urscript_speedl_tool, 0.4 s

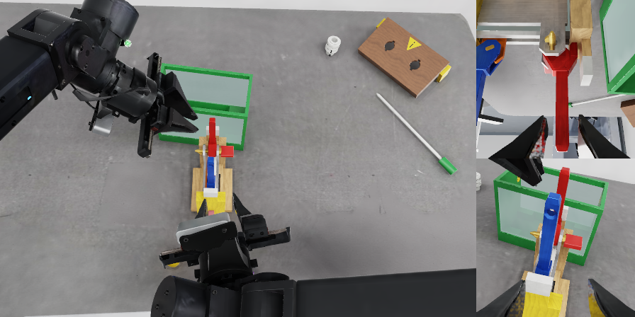R 2 534 203, -10 37 92, 98 -14 16, 38. L -45 515 330, 69 72 2, -2 -1 100, 20. Camera 704, 5 89 46, 100 -5 0

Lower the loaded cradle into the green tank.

speedl(in_tool([-0.037, -0.044, 0.016, -0.17, -0.30, 0.35]), a=5) # right
rq_move(168) # right
speedl(in_tool([0.000, 0.000, 0.000, 0.00, 0.00, 0.00]), a=5) # left
rq_move(211) # left
